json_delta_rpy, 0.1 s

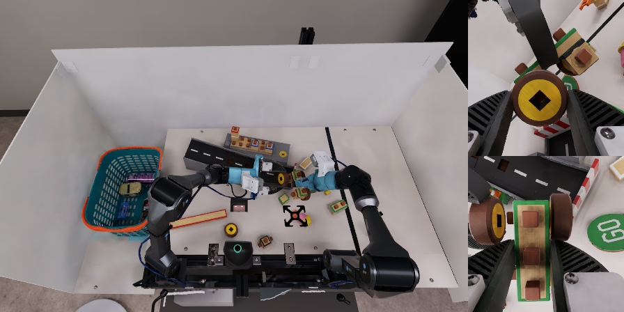R 255 -185 150, 37 44 -82, 25 -89 -37, 31. L 279 -118 150, 3 -98 -19, -65 13 -75, 51. Camera -196 35 1006, 56 2 -83, 0 -100 -2

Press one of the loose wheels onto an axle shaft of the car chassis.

{"right": {"grip": 0.00}, "left": {"grip": 0.12}}
